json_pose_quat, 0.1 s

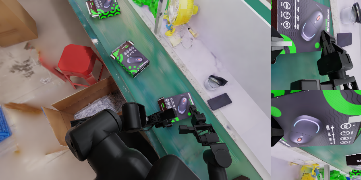R 456 22 70, 52 68 -52, 31 42 85, 0. L 296 74 98, 61 -36 -70, -45 -89 6, 9. Camera 93 144 920, 20 22 -95, 74 -67 0
{"right": {"position": [0.456, 0.022, 0.070], "rotation": [0.157, 0.275, 0.827, 0.464], "gripper": 0.000}, "left": {"position": [0.296, 0.074, 0.098], "rotation": [0.116, 0.900, -0.204, 0.367], "gripper": 0.009}}

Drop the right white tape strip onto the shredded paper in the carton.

{"right": {"position": [0.454, 0.020, 0.065], "rotation": [0.156, 0.278, 0.829, 0.459]}, "left": {"position": [0.298, 0.127, 0.110], "rotation": [0.108, 0.900, -0.209, 0.368], "gripper": 0.004}}
